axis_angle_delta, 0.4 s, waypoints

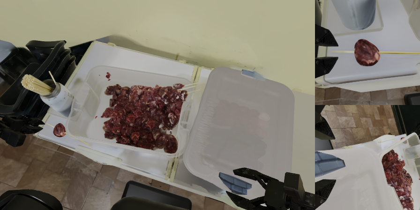R 239 -220 205, 9 76 -65, 95 -26 -17, 76. L 239 658 70, 40 -10 -91, -90 14 -41, 20. Camera 155 26 862, 41 13 -90, 29 -96 0

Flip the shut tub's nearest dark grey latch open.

right position: -0.1 0.0 -0.5; rotation: 0.51 -0.32 -0.80 0.2; gripper: 7.5
left position: 0.0 0.0 0.0; rotation: 0.51 0.38 -0.77 0.1; gripper: 2.0
